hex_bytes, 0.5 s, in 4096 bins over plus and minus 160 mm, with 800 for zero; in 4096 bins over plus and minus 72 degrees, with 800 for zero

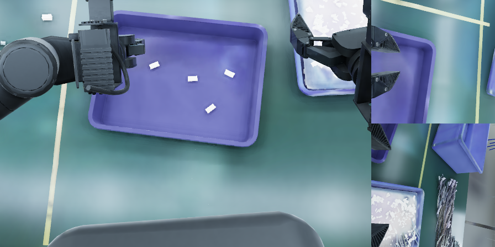R 203 638 338, -12 58 81, 99 -1 16, 108. L -158 769 341, 0 88 47, 100 -1 2, 33. Camera 853, -5 97 23, 100 5 0

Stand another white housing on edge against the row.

8008008008008008000005A6CFA8F681853F7E6AE7
